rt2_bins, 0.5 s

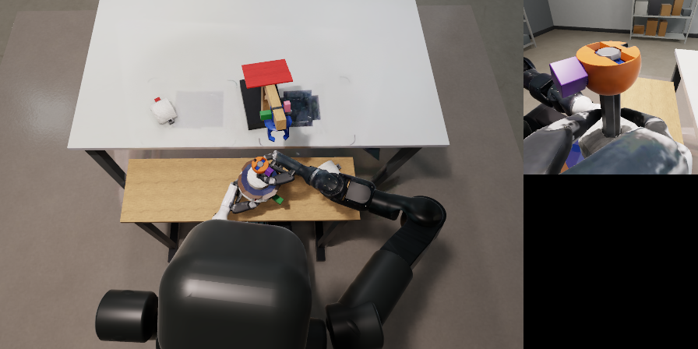R 389 -15 155, -30 90 -32, 95 32 -1, 16, tips -2 93 167, 6 135 172, -6 102 117, -26 105 118, -44 107 116. L 393 -9 29, 43 -90 -1, 90 43 4, 68, tips -6 64 181, -5 149 188, 9 98 122, 27 101 123, 45 104 119. Camera 12 -37 1085, 37 1 -93, 4 -100 0

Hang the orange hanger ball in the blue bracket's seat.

0 129 128 128 129 128 129 255 128 128 128 128 128 128 128 128 128 128 128 128 128 128 128 128 128 126 128 129 128 193 128 128 128 128 128 128 128 128 128 128 128 128 128 128 128
